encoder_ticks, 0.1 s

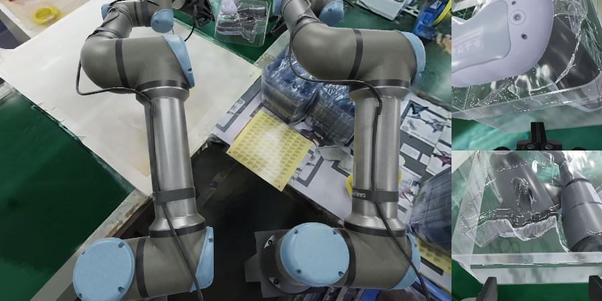R joints -97 -156 -45 -64 128 -80, 875 -275 13, 17 61 -77, 96 -27 1, 88. L joints -86 -161 -41 -53 44 112, 931 -61 22, 21 -72 -66, -84 22 -50, 0. Camera -39 -5 776, 44 -6 -90, -8 -100 3
945,274,1540,1322,3501,1136,88,1070,221,1579,1449,2552,3324,0

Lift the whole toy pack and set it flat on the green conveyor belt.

949,272,1539,1326,3505,1136,88,1066,218,1580,1449,2548,3324,0
